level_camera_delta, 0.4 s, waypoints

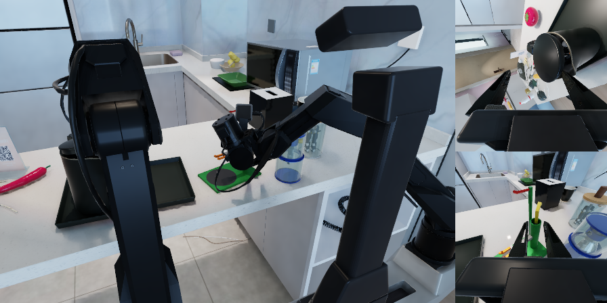R 48 373 779, 8 10 99, 100 0 -8, 28. L -323 282 624, -59 59 55, 43 81 -40, 101. Camera 533, 0 49 87, 100 0 0

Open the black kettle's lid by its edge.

R500500500500500500499 L498506500506500507500
